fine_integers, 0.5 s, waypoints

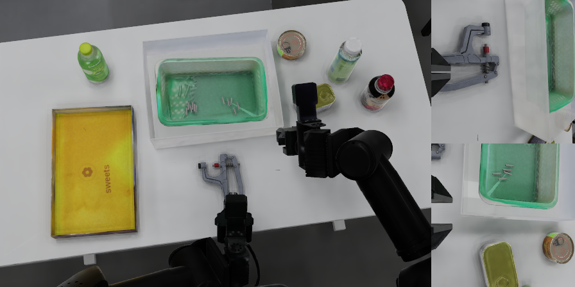R 509 -175 122, 44 13 -89, 9 -99 -10, 26. L 374 -35 38, 76 -5 -64, -7 -100 0, 3. Camera 144 24 1368, 27 -2 -96, -7 -100 0
50875,-17521,12175,-29425,-924,-6914,2574,37359,-3507,3815,28191,-960,13158,292

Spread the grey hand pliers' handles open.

47957,-22251,10166,-30023,14,-5703,2608,37316,-3576,3419,28239,-788,13201,268
